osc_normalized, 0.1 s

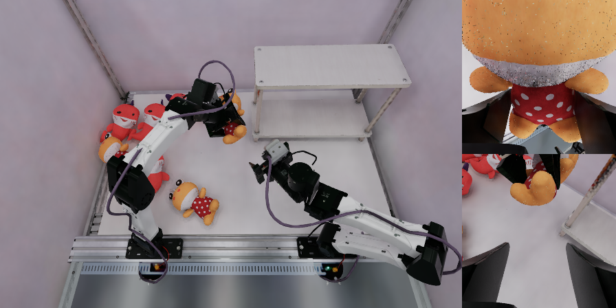R 235 -76 248, 82 55 -14, 57 -80 19, 77. L 370 16 226, 42 -54 -73, 9 -77 63, 78. Camera -170 -1 958, 50 3 -86, 0 -100 -3

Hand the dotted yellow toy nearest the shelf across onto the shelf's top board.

[0.019, 0.028, 0.043, -0.013, -0.055, -0.027, -0.69, -0.011, -0.024, 0.061, -0.024, -0.020, 0.058, 0.16]
